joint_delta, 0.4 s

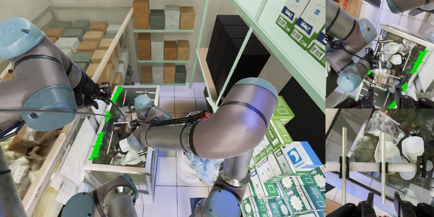R joints -37 -104 -119 -46 90 122, 405 48 53, 0 0 -100, 93 36 0, 36. L joints -61 -47 -99 -108 73 11, 279 172 483, 37 -13 -92, -24 94 -24, 36. Camera -110 -31 894, 66 -2 -75, -2 -100 1

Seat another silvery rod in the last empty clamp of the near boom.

R527431607460501314499 L500500500500500500499
